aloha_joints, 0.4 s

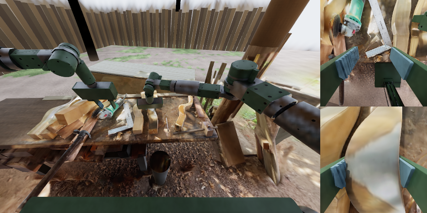R joints 4 108 -10 -49 73 70 66, 694 71 52, 49 6 -87, 12 -99 0, 56. L joints -34 55 13 -112 -104 83 -75, 556 280 197, 25 0 -97, 0 -100 0, 61. Torso joints 554. Base. Head 0 40. Camera 138 1 544, 77 0 -64, 0 -100 0
[-0.590, 0.963, 0.222, -1.959, -1.814, 1.442, -1.307, 0.70, 0.067, 1.893, -0.178, -0.848, 1.282, 1.221, 1.144, 0.66, 0.554, 0.000, 0.000, 0.000, 0.000, 0.698]

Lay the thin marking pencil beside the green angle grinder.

[-0.590, 0.963, 0.222, -1.959, -1.814, 1.442, -1.307, 0.71, 0.054, 1.891, -0.145, -0.846, 1.246, 1.229, 1.138, 0.91, 0.554, 0.000, 0.000, 0.000, 0.000, 0.697]
